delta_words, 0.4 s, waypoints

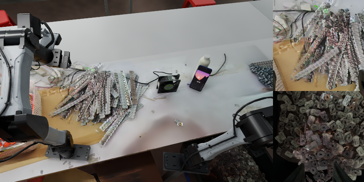R 609 887 257, 18 98 7, 40 -1 -92, 35. L -319 519 501, 4 87 49, 100 0 -9, 98. Camera 842, 2 82 57, 100 -3 0

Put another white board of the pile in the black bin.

R left 90 up 59 away 11 tipnear 2 ccw 31 tipleft 3 close 1 L right 0 tipaway 0
